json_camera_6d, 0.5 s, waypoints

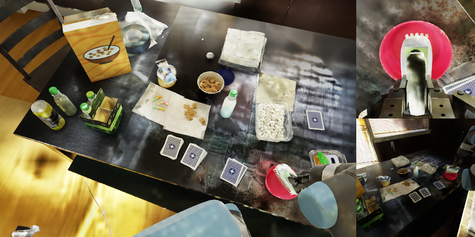R 369 187 713, -13 23 96, -88 43 -22, 17. Camera 855, 0 -45 -89
{"arm": {"position": [0.369, 0.187, 0.713], "rotation": [0.462, 0.874, -0.150, -0.878, 0.427, -0.219], "gripper": 0.017}}

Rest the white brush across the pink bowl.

{"arm": {"position": [0.370, 0.196, 0.735], "rotation": [0.462, 0.874, -0.151, -0.878, 0.427, -0.218], "gripper": 0.000}}
